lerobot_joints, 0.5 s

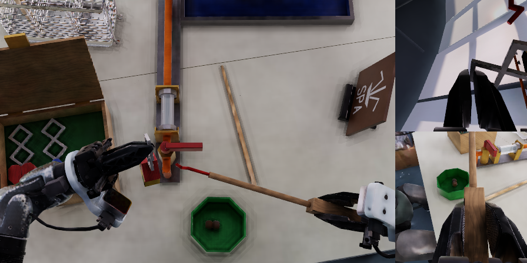R joints 30 -67 -25 -13 49 2 73, 189 -201 133, 35 84 -41, 92 -39 0, 20. L joints -44 53 -29 14 73 -45 55, 290 44 232, 9 -94 33, 61 -21 -76, 5. Camera 72 8 930, 32 -5 -95, -16 -99 0
{"right_j1.pos": 29.6, "right_j2.pos": -66.6, "right_j3.pos": -25.4, "right_j4.pos": -13.1, "right_j5.pos": 48.8, "right_j6.pos": 2.0, "right_j7.pos": 73.3, "right_grip.pos": 24, "left_j1.pos": -43.6, "left_j2.pos": 52.8, "left_j3.pos": -29.1, "left_j4.pos": 13.8, "left_j5.pos": 73.3, "left_j6.pos": -45.3, "left_j7.pos": 54.9, "left_grip.pos": 6}

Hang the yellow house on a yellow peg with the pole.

{"right_j1.pos": 29.9, "right_j2.pos": -66.9, "right_j3.pos": -25.4, "right_j4.pos": -13.0, "right_j5.pos": 49.0, "right_j6.pos": 1.7, "right_j7.pos": 73.1, "right_grip.pos": 0, "left_j1.pos": -45.8, "left_j2.pos": 48.1, "left_j3.pos": -31.0, "left_j4.pos": 17.7, "left_j5.pos": 80.6, "left_j6.pos": -42.4, "left_j7.pos": 67.4, "left_grip.pos": 0}
